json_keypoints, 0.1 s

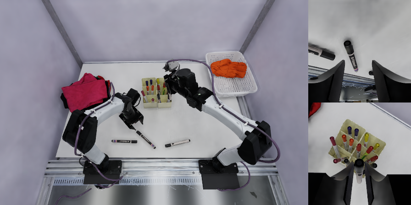R 364 -42 271, 77 49 -42, 57 -82 9, 17. L 220 125 67, 3 -12 -99, 66 -74 11, 48. Camera -160 16 970, 51 1 -86, 0 -100 -2
{"right": {"points": [271.4, -100.1, 320.7, 353.1, -26.4, 269.1, 374.3, -57.0, 272.6]}, "left": {"points": [216.9, 139.0, 186.1, 242.4, 99.5, 70.6, 197.5, 150.0, 63.4]}}

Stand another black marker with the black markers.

{"right": {"points": [304.3, -66.1, 348.7, 394.0, 5.8, 312.8, 405.4, -10.6, 313.8]}, "left": {"points": [213.5, 145.9, 154.5, 222.3, 108.3, 35.9, 172.5, 154.6, 37.0]}}
